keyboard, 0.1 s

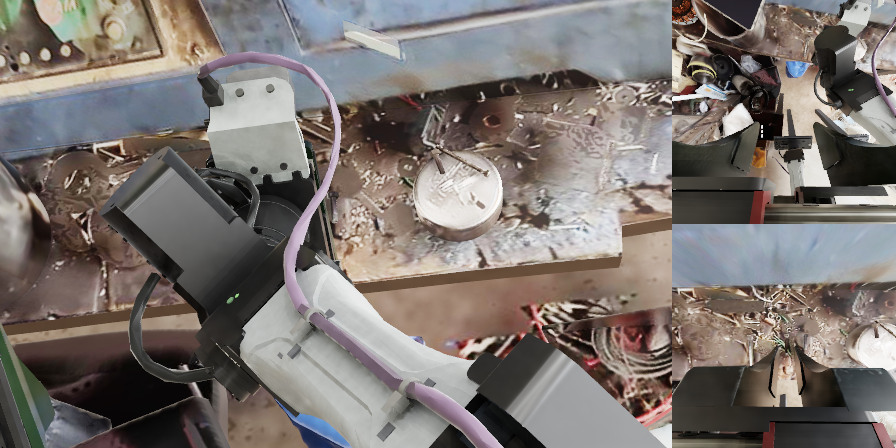R -161 695 274, -5 67 74, 100 1 6, 23. L -258 407 73, -10 87 49, 98 0 22, 87. Camera 714, -17 92 36, 98 18 0

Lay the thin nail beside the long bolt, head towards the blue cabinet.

R> r7 w1 i1 j1
